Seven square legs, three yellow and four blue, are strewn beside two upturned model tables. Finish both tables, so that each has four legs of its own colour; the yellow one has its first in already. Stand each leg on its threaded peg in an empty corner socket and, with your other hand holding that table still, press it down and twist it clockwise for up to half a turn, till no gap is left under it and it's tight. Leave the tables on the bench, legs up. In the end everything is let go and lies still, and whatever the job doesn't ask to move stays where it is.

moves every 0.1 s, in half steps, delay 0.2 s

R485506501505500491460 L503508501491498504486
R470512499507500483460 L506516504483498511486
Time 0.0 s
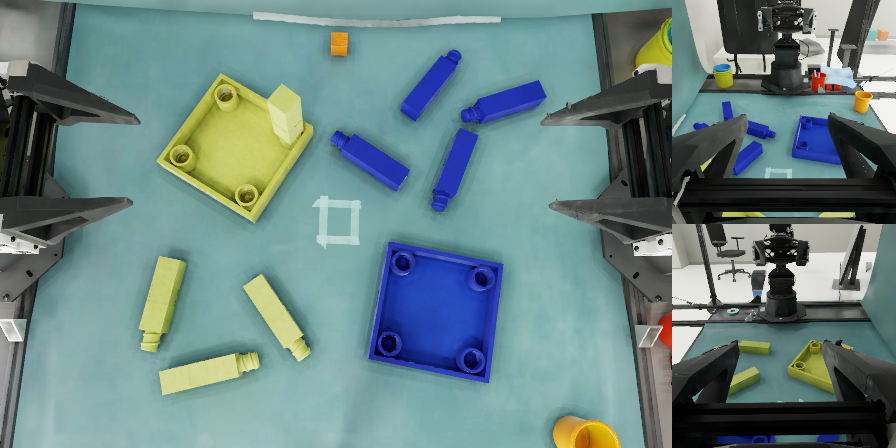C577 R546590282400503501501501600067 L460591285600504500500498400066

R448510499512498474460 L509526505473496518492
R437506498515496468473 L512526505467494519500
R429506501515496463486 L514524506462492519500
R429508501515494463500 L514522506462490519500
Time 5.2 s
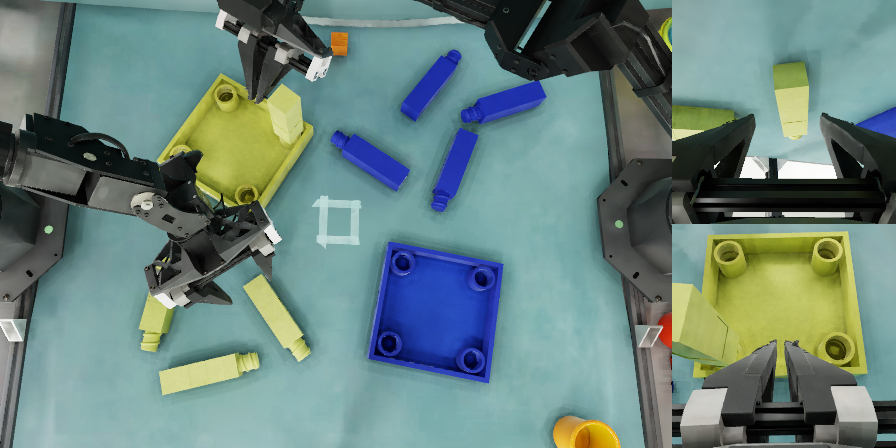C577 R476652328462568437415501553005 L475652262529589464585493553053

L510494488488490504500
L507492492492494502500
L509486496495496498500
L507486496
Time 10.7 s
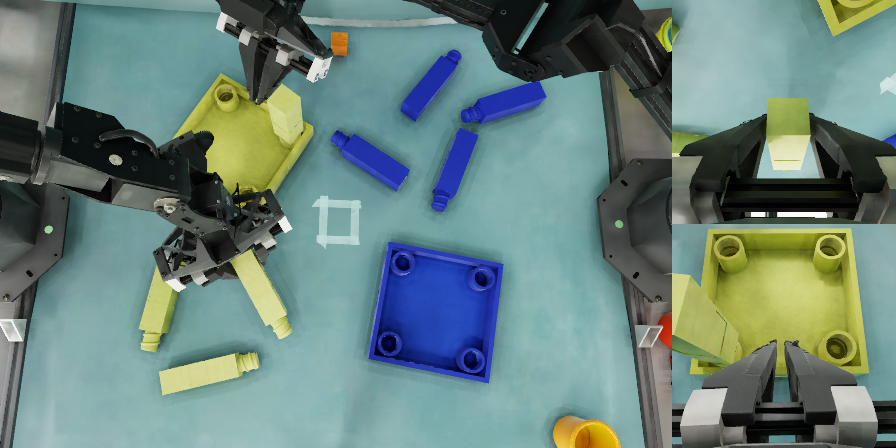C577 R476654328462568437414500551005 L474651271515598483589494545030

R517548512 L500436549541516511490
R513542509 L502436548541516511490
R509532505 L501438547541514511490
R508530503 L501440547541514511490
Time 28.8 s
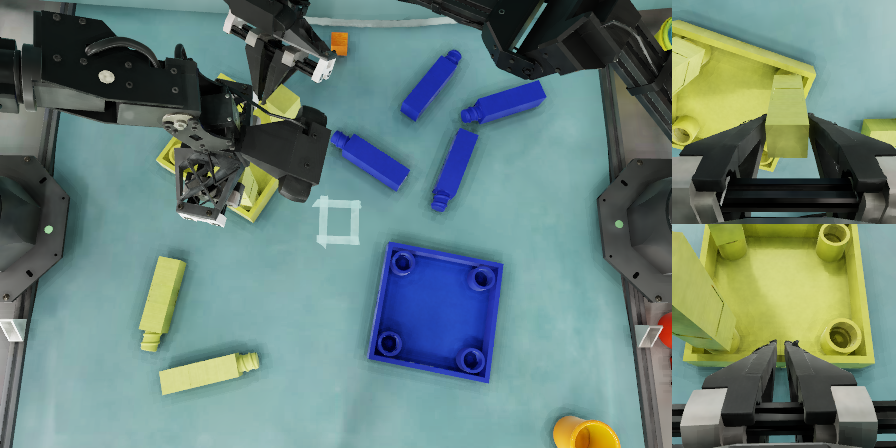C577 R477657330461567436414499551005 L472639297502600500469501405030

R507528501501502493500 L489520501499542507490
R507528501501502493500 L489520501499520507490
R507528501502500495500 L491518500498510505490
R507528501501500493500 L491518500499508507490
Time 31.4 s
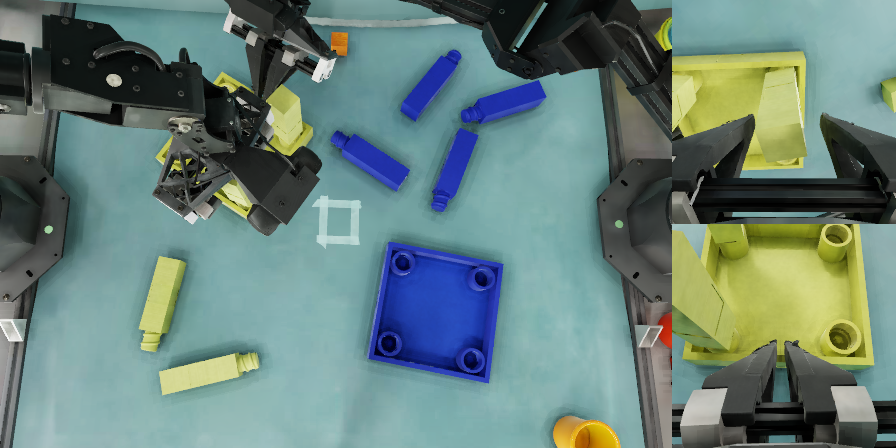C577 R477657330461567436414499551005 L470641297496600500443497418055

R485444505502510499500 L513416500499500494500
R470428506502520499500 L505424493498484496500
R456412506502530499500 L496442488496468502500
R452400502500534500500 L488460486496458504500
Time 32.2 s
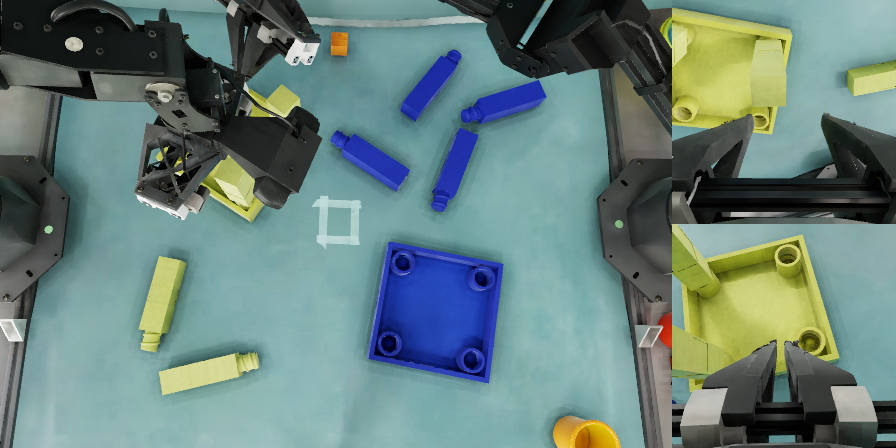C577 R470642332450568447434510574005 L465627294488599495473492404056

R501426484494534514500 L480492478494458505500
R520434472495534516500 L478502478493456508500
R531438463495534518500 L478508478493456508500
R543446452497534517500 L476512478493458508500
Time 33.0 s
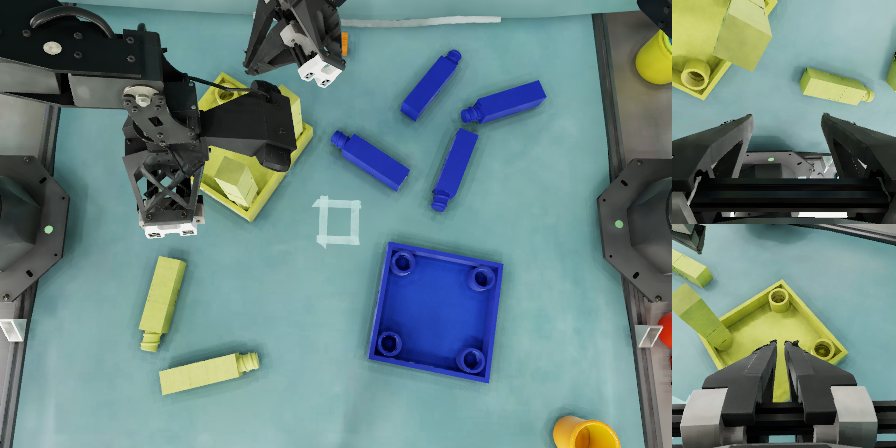C577 R479628324425558467465507593005 L457629287482597482520486403056

R531478454501522506500 L489512487496472504500
R530488452500522504500 L487514487496470504500
R534498452501528502500 L483518484495462507500
R533508450502534499500 L480520483494456510500
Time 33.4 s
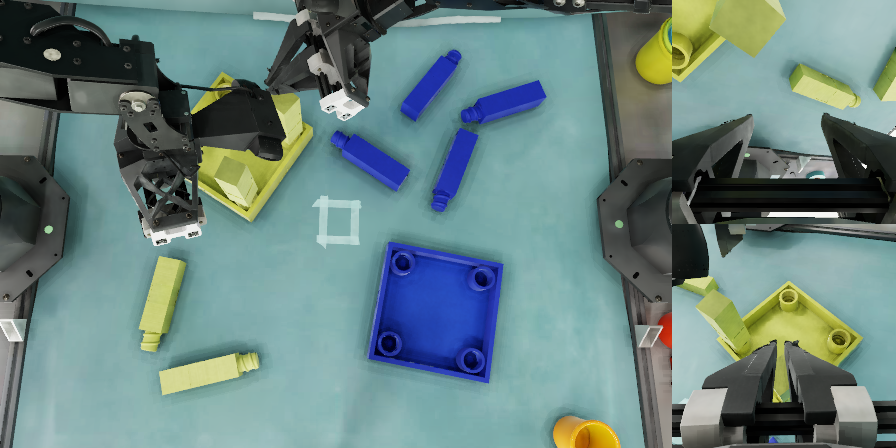C577 R486626316419556481482507598005 L453633284481595476540485409056

R528514448501534497500 L480520481494454510500
R519524453501534493500 L480520481494454510500
R509526460501534493500 L479520479494454510500
R497534466503536492500 L480520478493454508500
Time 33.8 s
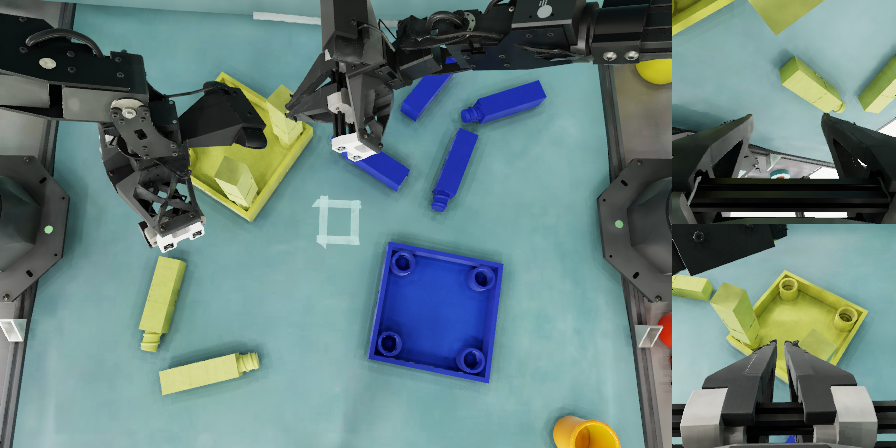C577 R490629308418558500504505600005 L448637280482593469563487424056

R490536471503536492500 L480522478494454510500
R483546475503534492500 L482524478494452510500
R479560479503534492500 L484526477494452510500
R471560487504534496500 L486528476494454510500
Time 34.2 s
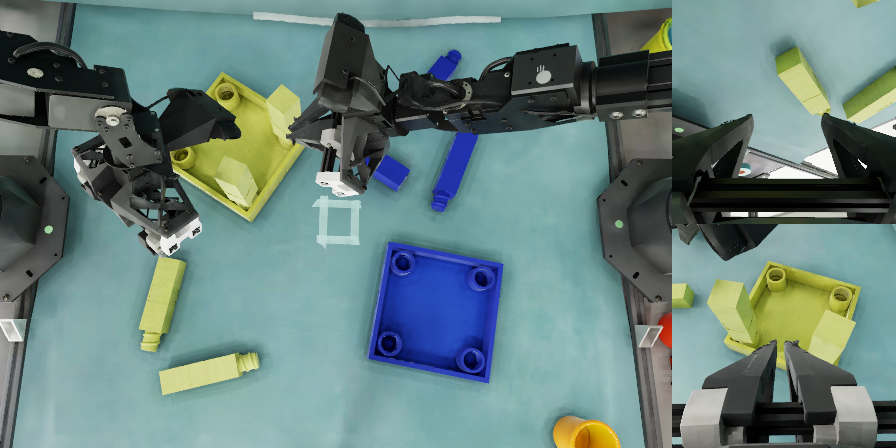C577 R489635305423561519527504596005 L444641276485591461582490444056

R467552492506530499500 L489528477494456510500
R471534492506518499500 L494520483495468509500
R476528496505514502500 L500518487497474508500
R475526499505512502500 L503518483497476508500
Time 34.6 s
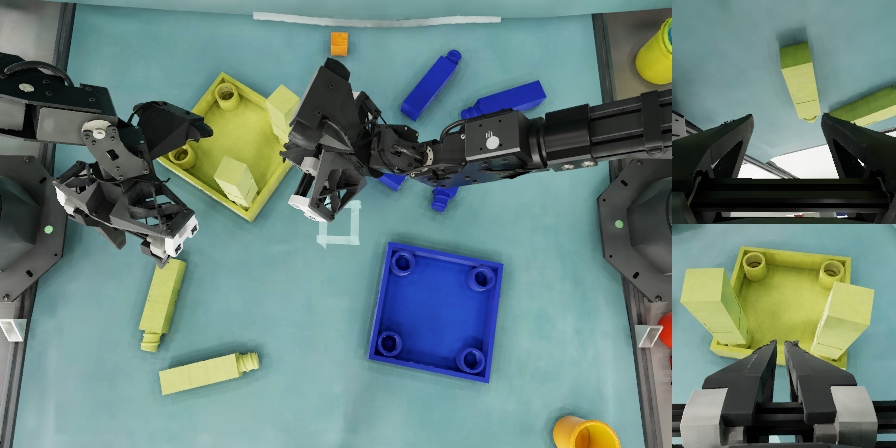C577 R486643304428562533542501591005 L442645272489589456592493462056

R477528498505510502500 L503520483495478509500
R479520495505508502500 L501518484495484509500
R482518495505506502500 L503514487496488506500
R482516495504504504500 L504514489496490506500
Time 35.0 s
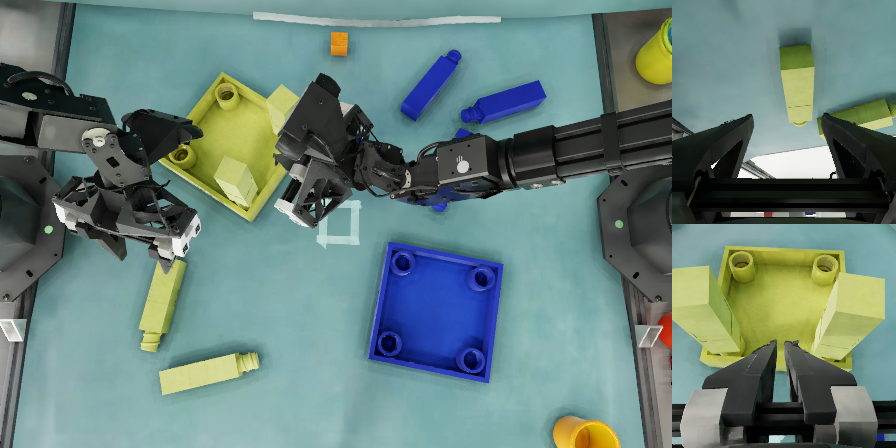C577 R484647305431560540550500586005 L442648270492588454597496474056

R479516495504504504500 L501516488497490508500
R480514496504502504500 L503514487497490508500
R481514494504502503500 L503514487497490508500
R485510492 L502512490496492506500
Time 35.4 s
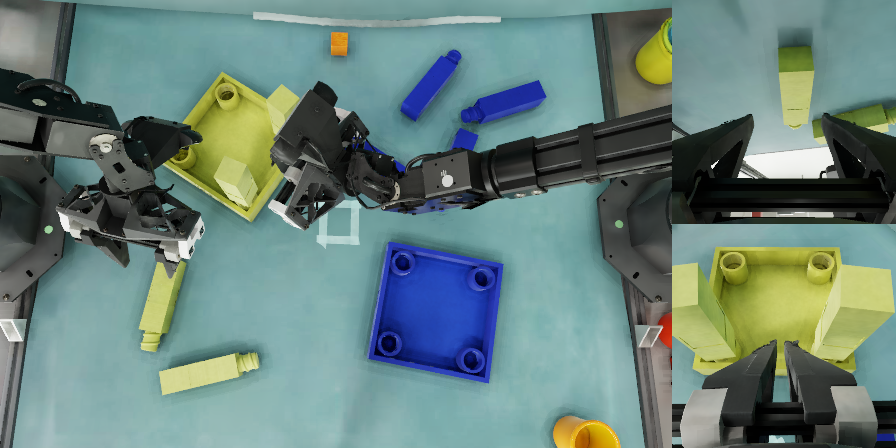C577 R482650306432559544554500584005 L443649268492588453598498479056

R487506491 L501508493497494504500
R488502490 L500506496
R489500492 L498504496
R489500492 L499504498
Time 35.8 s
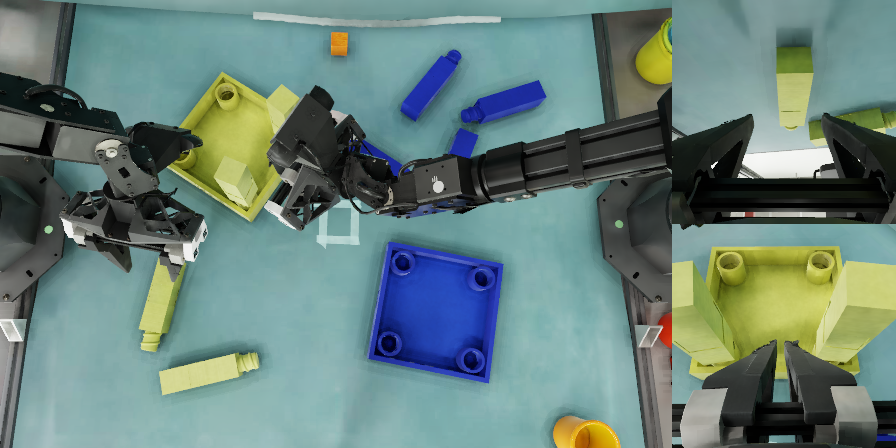C577 R482651306432559544555500584005 L443650268492587452598498481056

R488500490 L499504498
R492500493
R496502496
hold
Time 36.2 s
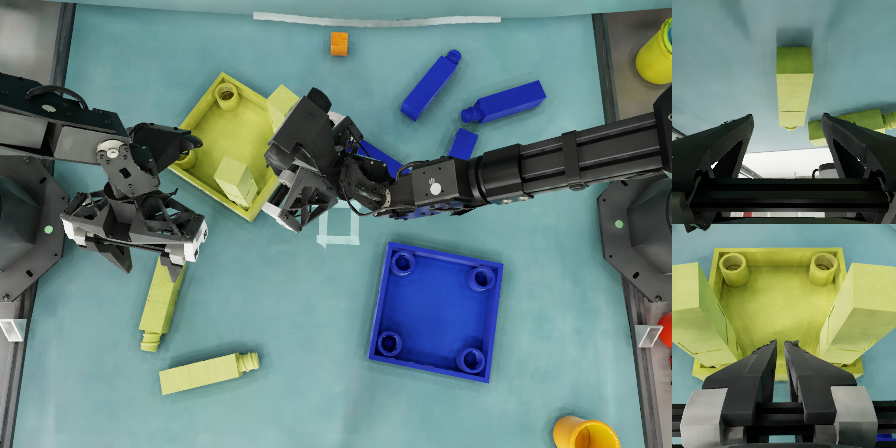C577 R481651305432558544554499584005 L443651267491587451598499481056

hold
hold
hold
L505520502
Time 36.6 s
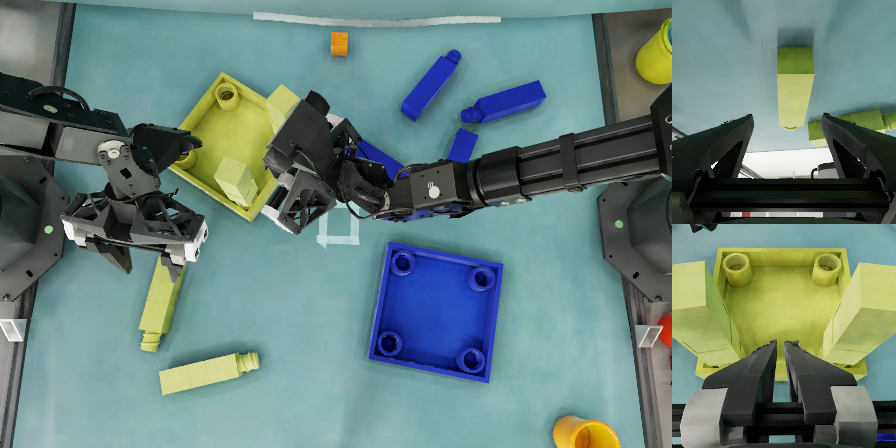C577 R481651305431558544554499584005 L443651267491587451598500482056

L512536501501502502500
L512534501
L509530500
L507526501
L506524499
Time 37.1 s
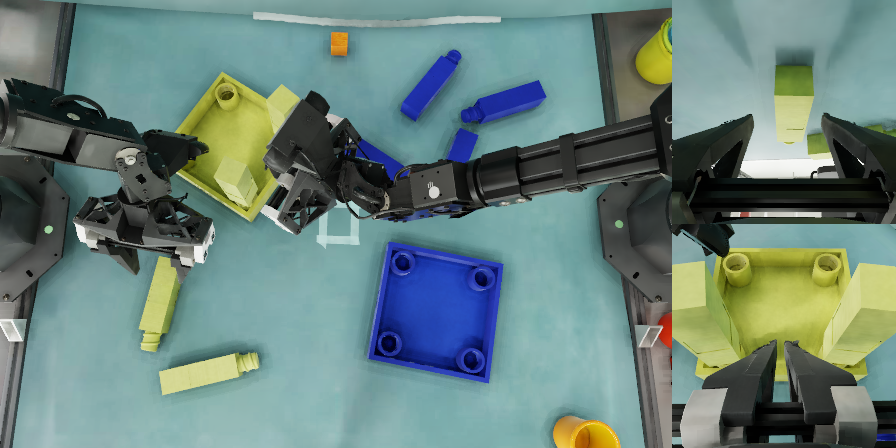C577 R481651305431558544554499584005 L444657268490587452598502482056

L502520499
L499512498
L497510499
L499514498
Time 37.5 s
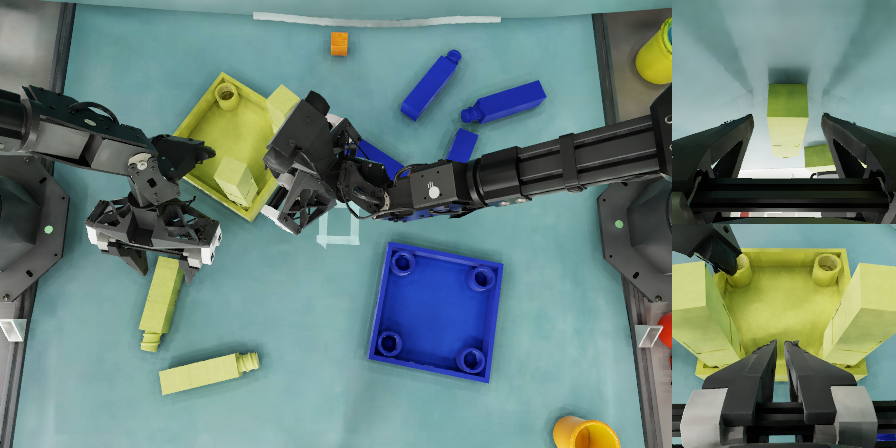C577 R481651305431558544554499584005 L445660268490587452598501482056

L499516498
L497518499
L497510499
hold
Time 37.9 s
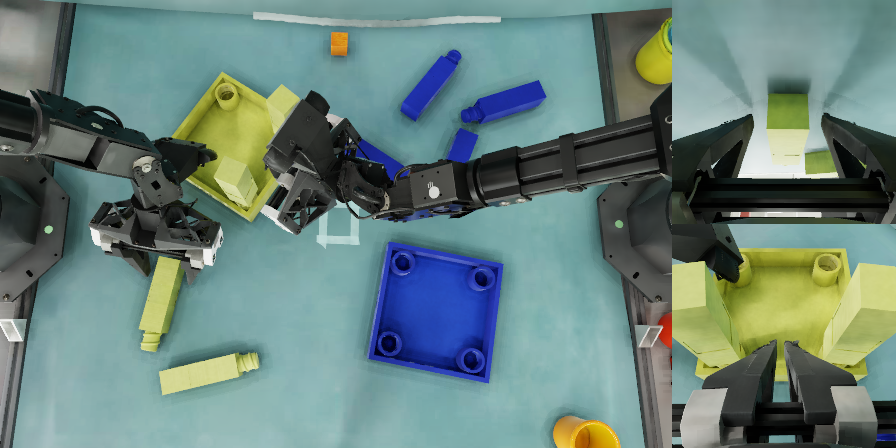C577 R481651305431558544554499584005 L445663268490587452598501482056

hold
hold
hold
hold
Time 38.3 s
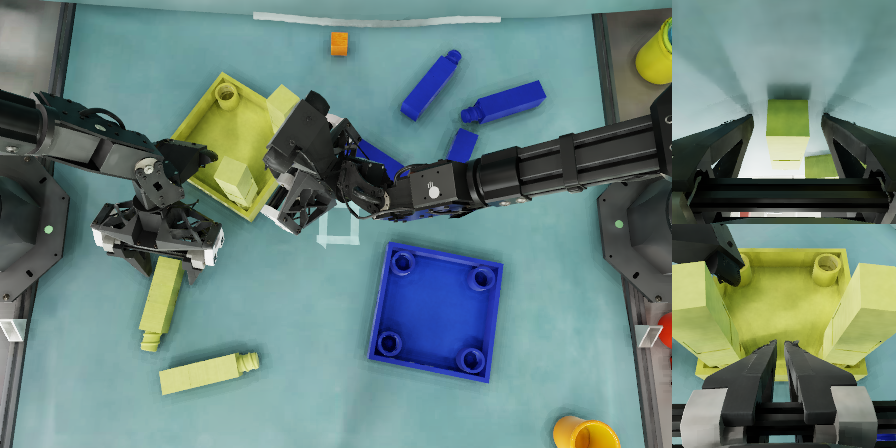C577 R481651305431558544554499584005 L445663268490587452598501482056

hold
hold
L500500500500500500461
L500500500500500500461
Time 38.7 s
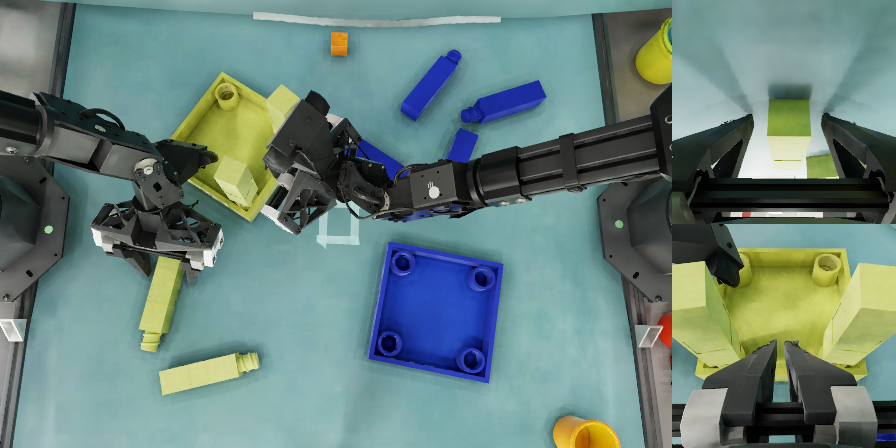C577 R481651305431558544554499584005 L445663268490587452598501481049

L500500500500500500475
L500500500500500500488
L500500500500500500488
L500500500500500500488
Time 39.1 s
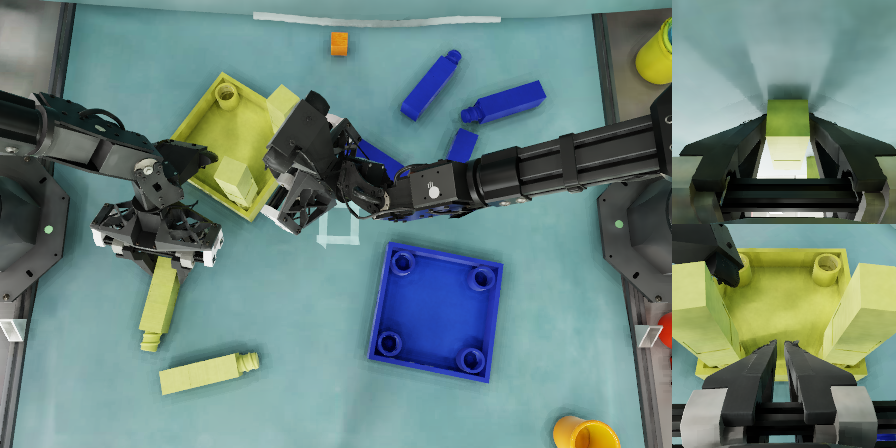C577 R481651305431558544554499584005 L445663268490587452598501481030

R502512499 L496478511507498496490
R504524500501502502500 L492456520513498496490
R504528500 L488448539526496489490
R506526499 L487454555538494486490
R508530498 L496458564543498483490
R508532498 L506458566545500482490
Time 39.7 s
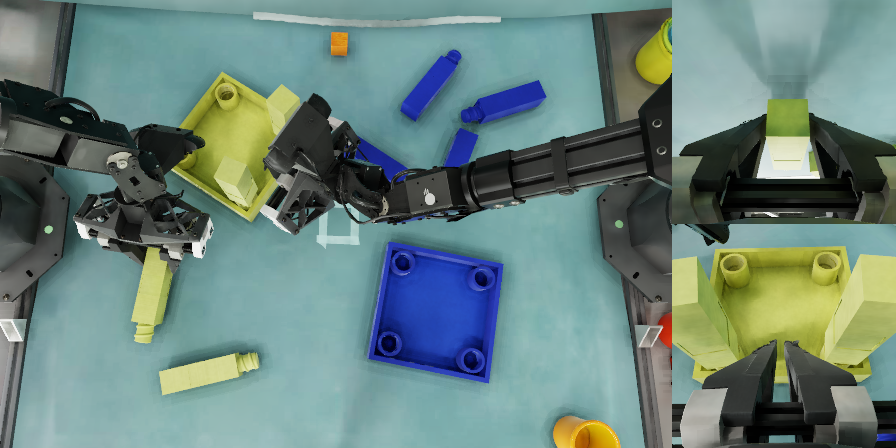C577 R480653306431556545555501584005 L442656273495593464599499484030

R513534498 L517450565545504487490
R516534497 L526444563544506490490
R516528497 L528454544531506491490
R515524495 L532450547533504490490
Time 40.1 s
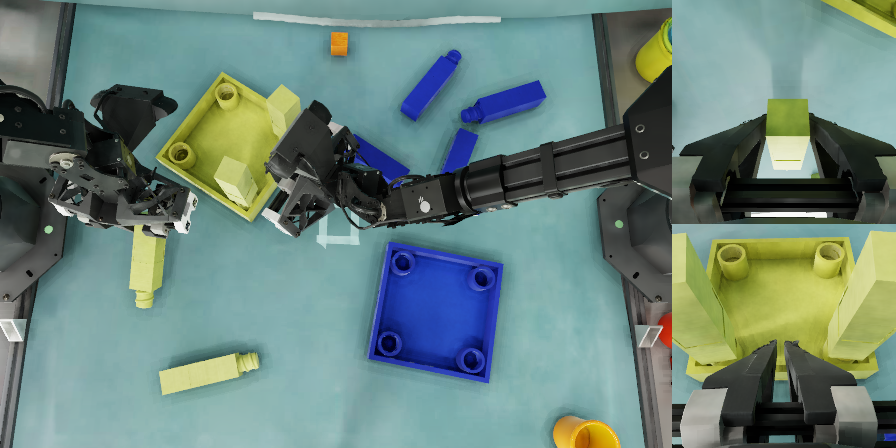C577 R480657305431556545555501583005 L443649284501599489598497483030

R518528496 L535444557538502490490
R517526494 L528452544530502492490
R517526494501500493500 L525454550534502492490
R516526497500500491500 L524448562539502489490
